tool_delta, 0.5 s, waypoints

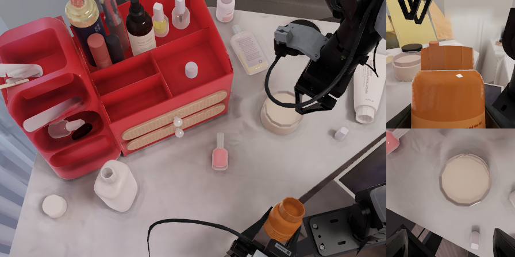R 199 690 321, -23 96 -14, 49 24 84, 75. L 147 748 109, 55 2 84, 84 1 -55, 51. Camera 829, 0 94 35, 100 0 0

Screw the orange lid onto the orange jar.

R490706493476480473496 L499500500500500500459
